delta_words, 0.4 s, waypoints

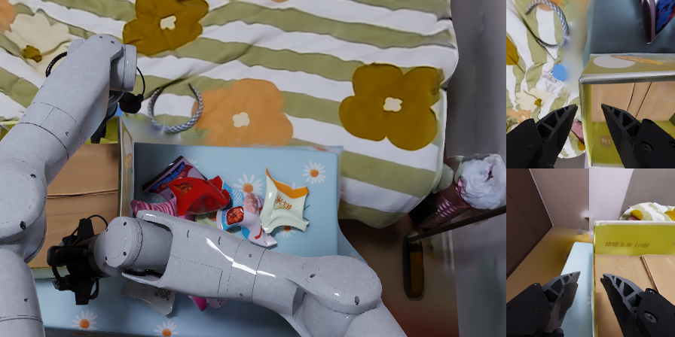R -362 917 129, -76 64 -6, -7 1 100, 38. L -334 920 432, -35 94 2, 5 4 -100, 38. Camera 1037, 0 94 34, 100 0 0

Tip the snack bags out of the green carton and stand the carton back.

R right 16 up 75 away 5 tipaway 0 open 41 L right 4 up 56 near 6 tipleft 3 open 41
